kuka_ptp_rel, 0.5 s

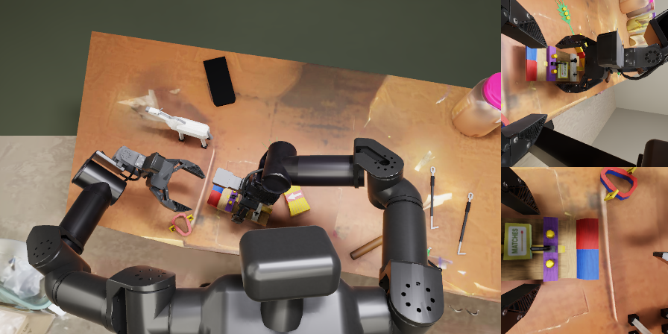R joints -75 -14 103 -92 -92 55 -24, 338 76 17, 10 24 -97, 93 -36 0, 103. L joints -30 58 -49 -80 30 -22 -82, 331 192 129, -30 -81 -50, -94 35 0, 99. Camera 13 58 1315, 32 -1 -95, -1 -100 1

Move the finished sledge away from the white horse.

R: PTP_REL {A1 0.53, A2 0.45, A3 0.46, A4 1.02, A5 0.98, A6 -0.62, A7 0.76}
R: GRIP(102.9)
L: GRIP(99.7)
